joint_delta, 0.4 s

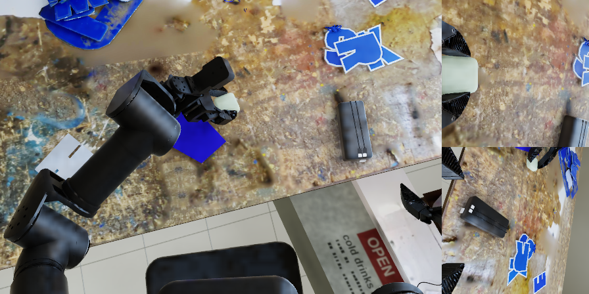R joints 38 -9 -59 -140 -8 42 71, 260 -434 159, 74 33 -59, 40 -92 -1, 105. L joints -49 16 -57 -88 9 60 -44, 499 -71 41, 14 -55 -82, -97 -26 1, 49. Camera 157 -8 1046, 23 -3 -97, -14 -99 0

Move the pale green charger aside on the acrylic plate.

L515500495521495472510515
